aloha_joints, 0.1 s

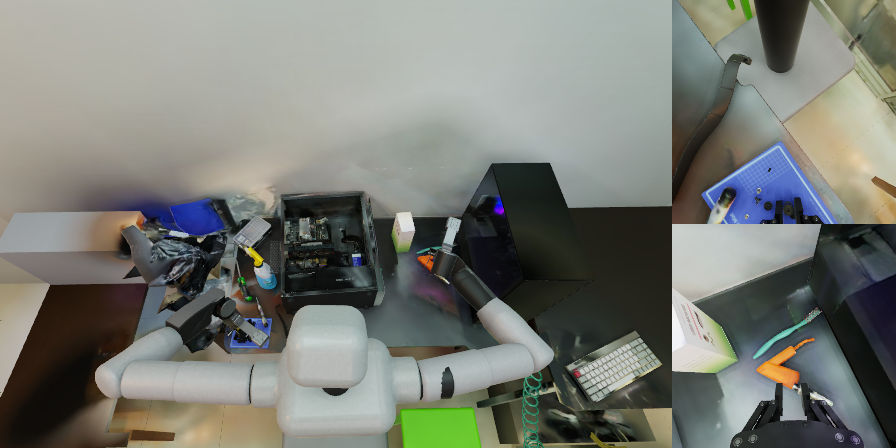R joints 48 77 -57 -109 125 25 -64, 478 -406 170, 53 -24 -81, -42 -91 0, 19. L joints -69 86 106 -113 8 -10 -59, 219 311 19, -14 -18 -97, -81 58 1, 13. Camera -120 5 1346, 53 -1 -85, -2 -100 0
[-1.200, 1.493, 1.854, -1.981, 0.140, -0.166, -1.034, 0.18, 0.832, 1.336, -0.992, -1.896, 2.177, 0.432, -1.117, 0.26]

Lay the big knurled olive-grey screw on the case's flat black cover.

[-1.243, 1.545, 1.816, -2.038, 0.108, -0.169, -1.107, 0.03, 0.832, 1.336, -0.992, -1.896, 2.177, 0.432, -1.117, 0.25]
